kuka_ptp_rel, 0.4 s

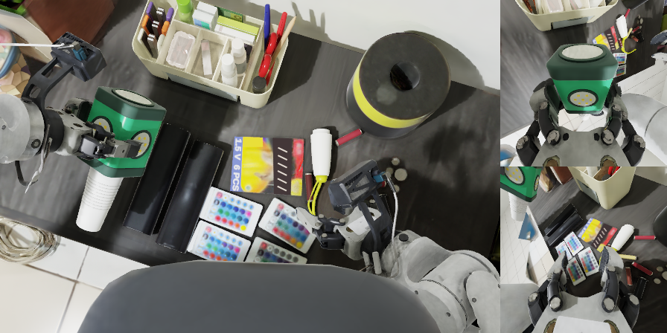R joints -115 -57 83 -128 -47 -11 38, 291 -106 141, 53 66 -54, 55 -75 -37, 61. L joints 68 -41 -69 -111 15 1 -76, 376 193 201, 17 -51 -84, -49 -78 38, 88. Camera 188 -9 1065, 17 0 -99, 2 -100 0

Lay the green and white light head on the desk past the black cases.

R: PTP_REL {A1 -2.68, A2 3.09, A3 3.26, A4 -0.80, A5 -3.31, A6 2.33, A7 2.51}
R: GRIP(61.8)
L: PTP_REL {A1 -8.25, A2 2.86, A3 8.91, A4 2.27, A5 2.44, A6 -0.78, A7 -4.65}
L: GRIP(47.1)
